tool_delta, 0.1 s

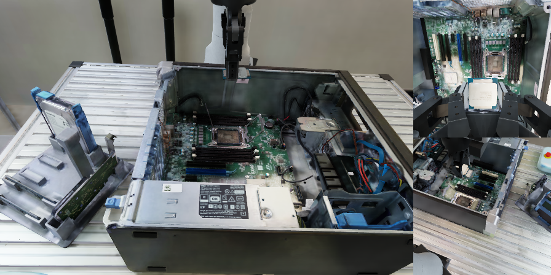R 59 227 429, 8 99 -10, 3 10 99, 42. Camera 459, 4 70 71, 100 -5 0

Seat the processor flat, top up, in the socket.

R492520495489509498460
